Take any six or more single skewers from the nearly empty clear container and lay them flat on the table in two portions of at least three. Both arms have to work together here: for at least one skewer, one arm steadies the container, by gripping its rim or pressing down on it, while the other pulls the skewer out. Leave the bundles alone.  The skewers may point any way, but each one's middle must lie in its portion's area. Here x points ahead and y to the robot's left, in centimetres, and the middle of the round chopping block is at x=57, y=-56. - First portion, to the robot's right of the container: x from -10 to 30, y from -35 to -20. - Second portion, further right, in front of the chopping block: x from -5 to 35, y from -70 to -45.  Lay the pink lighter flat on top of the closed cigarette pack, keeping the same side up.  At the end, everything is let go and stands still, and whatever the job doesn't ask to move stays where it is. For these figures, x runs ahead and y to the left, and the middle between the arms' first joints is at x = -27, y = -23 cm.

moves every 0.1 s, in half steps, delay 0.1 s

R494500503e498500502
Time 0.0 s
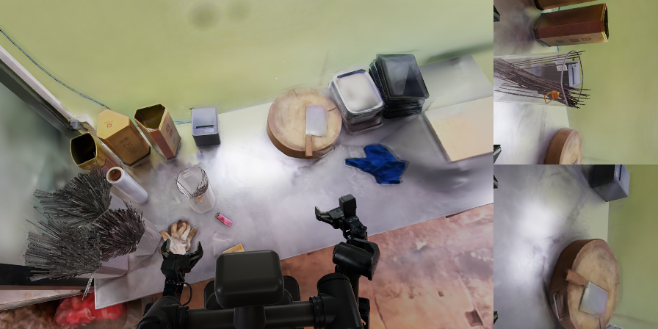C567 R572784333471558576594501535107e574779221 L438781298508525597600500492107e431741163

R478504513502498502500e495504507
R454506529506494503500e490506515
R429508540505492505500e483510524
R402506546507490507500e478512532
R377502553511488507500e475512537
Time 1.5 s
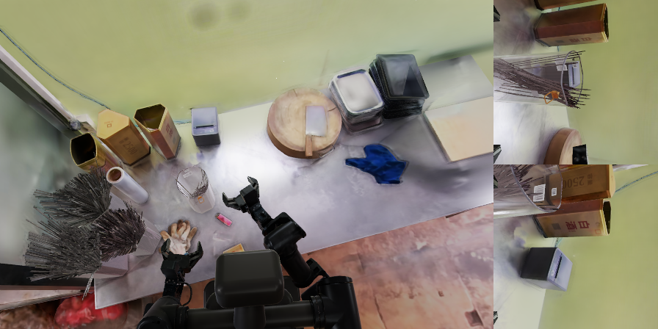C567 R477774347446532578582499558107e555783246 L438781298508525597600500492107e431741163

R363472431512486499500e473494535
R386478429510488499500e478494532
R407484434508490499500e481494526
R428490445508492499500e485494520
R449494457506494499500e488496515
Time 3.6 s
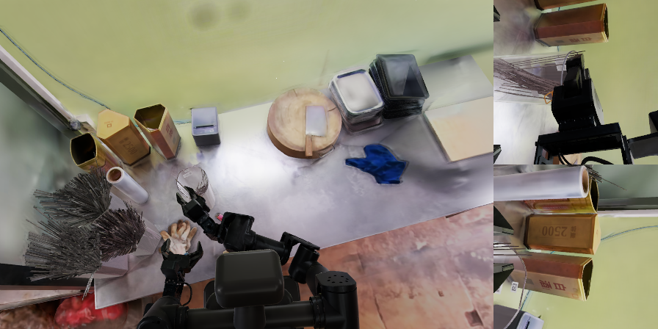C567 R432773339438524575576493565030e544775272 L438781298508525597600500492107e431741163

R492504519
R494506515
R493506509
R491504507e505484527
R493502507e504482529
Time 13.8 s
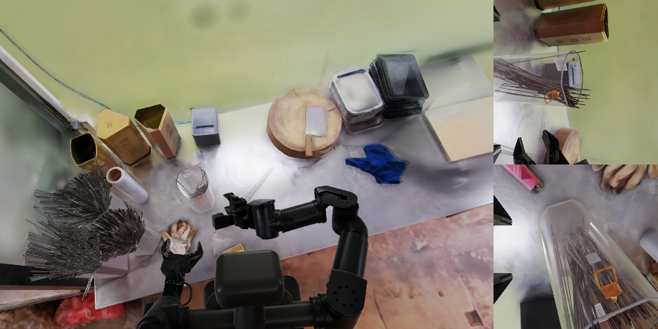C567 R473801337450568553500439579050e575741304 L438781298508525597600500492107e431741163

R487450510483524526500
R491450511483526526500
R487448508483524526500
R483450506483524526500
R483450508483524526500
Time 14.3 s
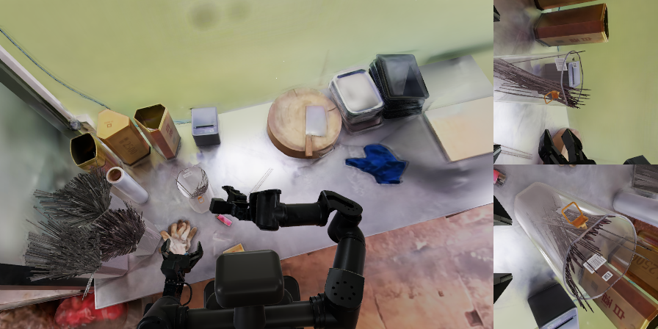C567 R470788340446565554530455584050e575749300 L438781298508525597600500492107e431741163

R485452508483524526500
R487450510483524526500e481522488
R485452508483524526500e481516492
R488450515485524526500
R486450512483524526500
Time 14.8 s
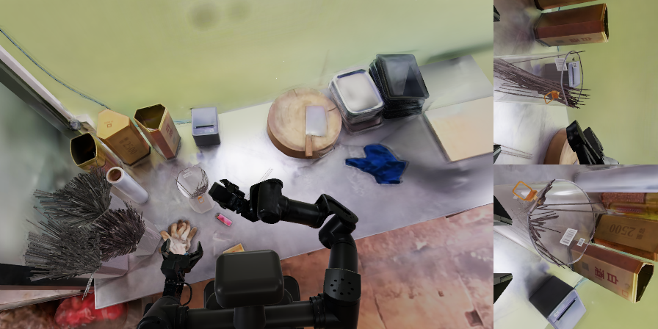C567 R466775343444560557556476579050e569755296 L438781298508525597600500492107e431741163

R487450510483524526500
R485450508483524526500e476510497
R485452508483524526500e482502502
R488452513483524524500
R491470507490512515500
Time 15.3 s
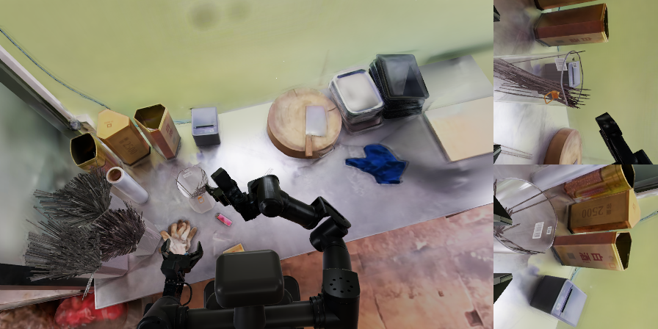C567 R463762346444556561575503566050e563759294 L438781298508525597600500492107e431741163

R496492501498502504500
hold
hold
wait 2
R493506505500500500480 L502486514502496500460
R489512511500500500480 L506472531504492500460
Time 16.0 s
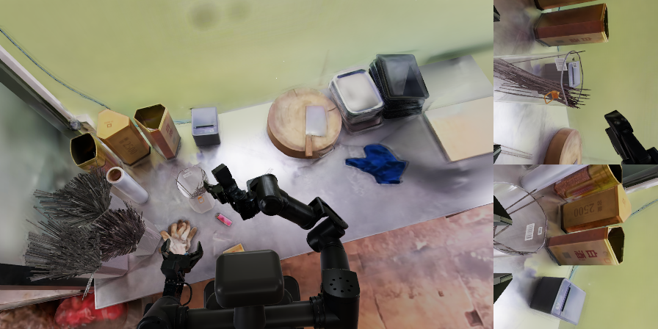C567 R462759347444556562577507563047e561759294 L438781299507525597600500492103e430742164

R486516512498500500486 L509460539506492499460e461532525
R486516512e510484513 L509460539506492499460e446532530
R486516514e512480516 L514468536506496501460
R490518517 L512474532506496499460
R490516517 L508480531506496499464e470534533
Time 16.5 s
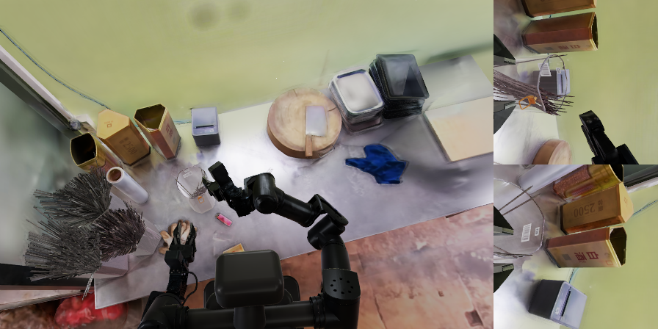C567 R459763350444556561577508563030e561757296 L439774307500522598600500500030e425749170

R488516513 L506480531506494499477e463534536
R486516512500502502500e505486511 L510486531504498500493
R486516512e506482513 L510488533504496500500
R490518515 L508488535504494500500
R490518517 L508492535504496499500e489538543
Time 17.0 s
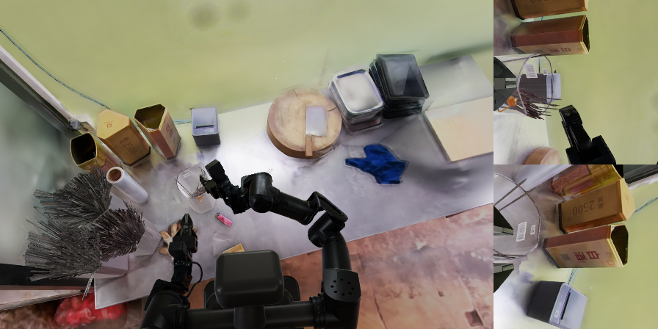C567 R455767354444556561577509563030e561755298 L440771315495518598600501505000e421758178

R488516515 L506494533504496499500e483534542
R486516512 L506498533504496500500
R486514514e497484512 L508498535504496500500
R486514512e498480514 L506500535504496500500
R495512511 L504500531e491524539
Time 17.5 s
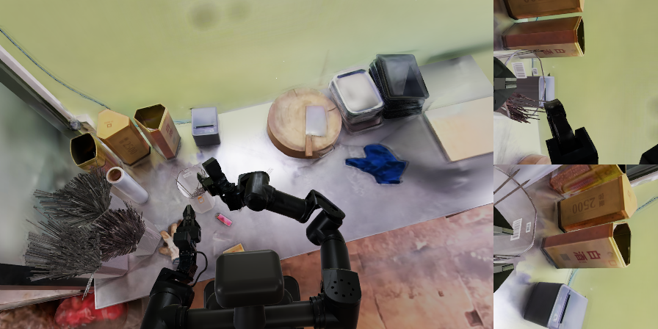C567 R452771357444555561577509563030e559753299 L441770323491515598600500509000e420767187

R499510508 L503504529502496500500e487520537
R497506506 L501504526
R495506505 L503506525
R493504505e503484510 L502506520
R495506505e504482513 L502506518
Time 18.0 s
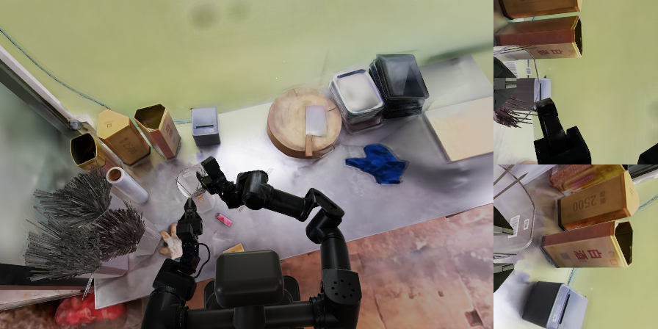C567 R450773359444556561578509563030e559752301 L442771329489514598599501511000e420771195

R499506508 L500506514e488506519
R499506506 L501504510e484502516
R497506506 L501504508
R496504503 L501504508
R496506503 L501506510
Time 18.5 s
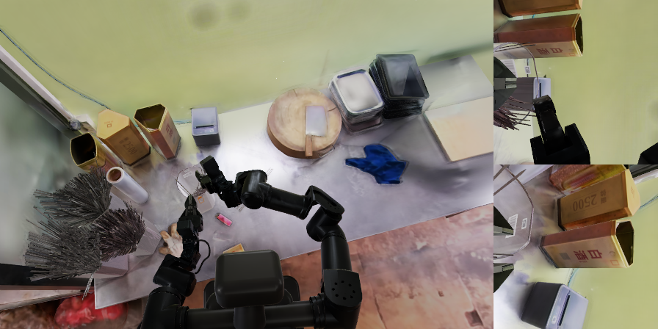C567 R450774360444556562578508563030e559749302 L441773332489514598599500511000e418773199

R496506503e501486508 L501504510
R495506505e503484510 L501504508
R499504508 L501506508
R499504508 L501506510
R497506506 L501504510
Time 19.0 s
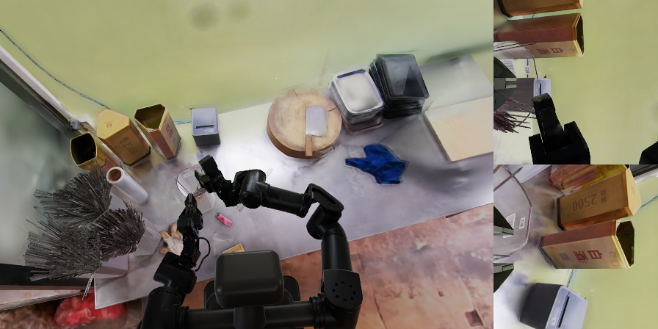C567 R448775361444556562578508563030e558748303 L441774335489514598599501511000e418774200

R498504502 L501502506e491500509
Le489498505
hold
hold
hold
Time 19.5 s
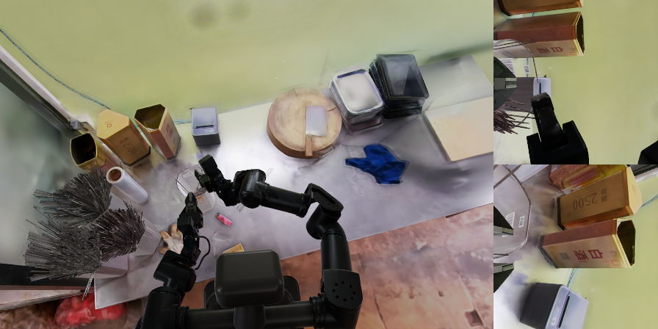C567 R448776362444556562578508563030e558748303 L441774336489514598599500511000e417774202

R500500500500500500470 L502510500
R500500500500500500470 L500516500
R500500500500500500482 L500518498
L502510498
L502508498
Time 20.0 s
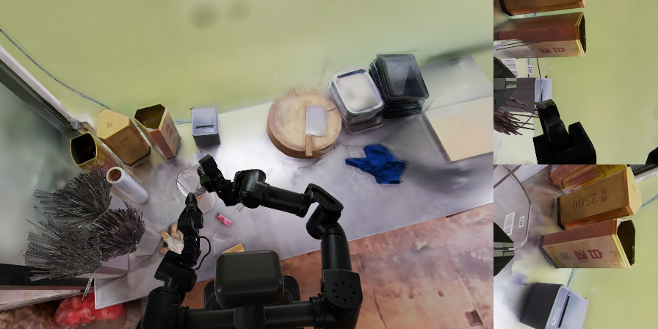C567 R448776362444556562578508562002e558747304 L441776336489514598599500511000e417774201

Re505486509 L500510500
Re505484509 L500514500
R503500504 L502514498
R504500502 L502514498
L502514498
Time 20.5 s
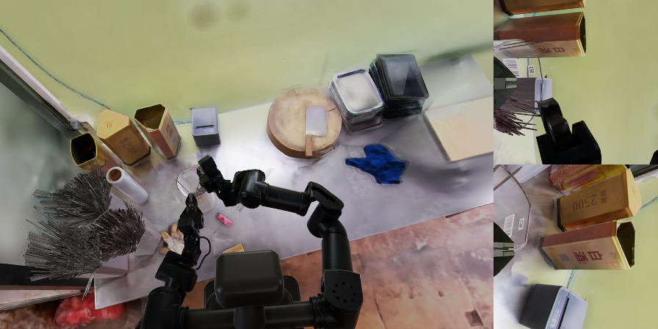C567 R448776361444556561577508563002e558746305 L441777336489513599599500511000e417774201

L502514498
L502514498
L502514498
L502514498
L502514498
L502514496
L502514496
R498470500 L502514498
R494440497 L502514498
R492408501 L502514498
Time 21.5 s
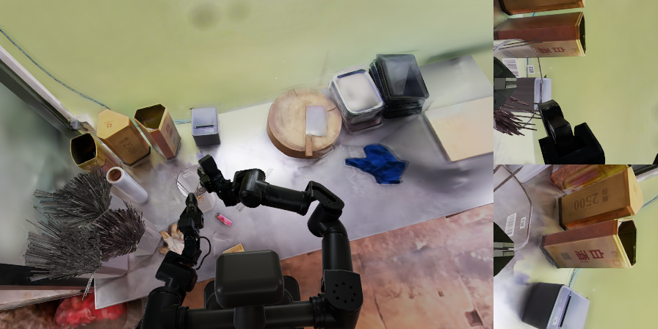C567 R448773361445557561578508562002e558744305 L441777336489512599599500511000e417774201

R490396499 L502514496
R492388501 L502514496
R492382501e493428527 L502514498
R494380501e493420527 L502514498
R499378508 L502514496
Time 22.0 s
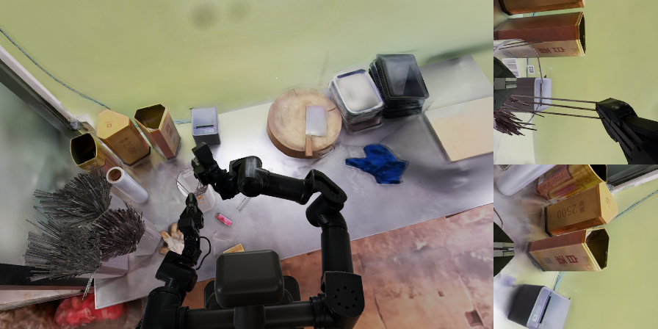C567 R447749360444557560578509562002e556732311 L441777336489512599599500511000e417774201

R497382506 L502514496
R494380503 L502514498
R498382502504498499499e488404513 L502514498
R504380502505498495499e493390507 L502514496
R517380508506498485499 L502514496
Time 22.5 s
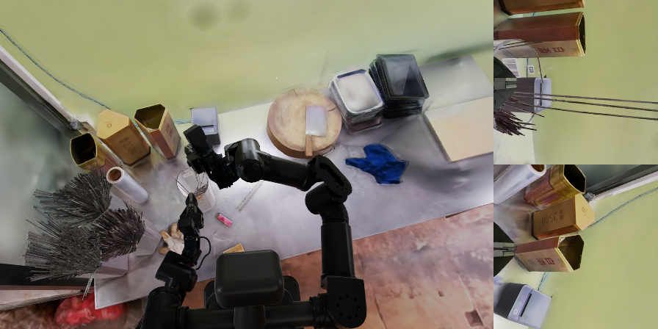C567 R447721360444558560577508563002e553712314 L441777336489512599599500511000e417774201

R523382509507498479499 L502514498
R528382505507494475499 L502514498
R534384504506492470499e467352458 L502514496
R520424504504498482499e480400467 L502514496
R507460507507504495499 L502514498
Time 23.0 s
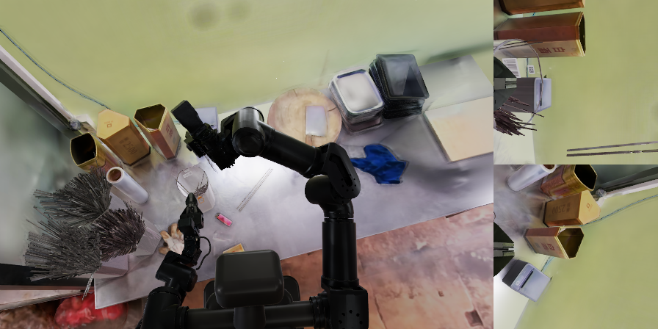C567 R454696361454567559573491567002e548684311 L441777336489512599599500511000e417774201

L502514498
L502514496
L502514496
L502514498
L502514498
L502514496
L502514496
R505520509500500496499e500506502 L502514498
R522570531502504484499e501524510 L502514498
R548644554500510468499e502550518 L502514496
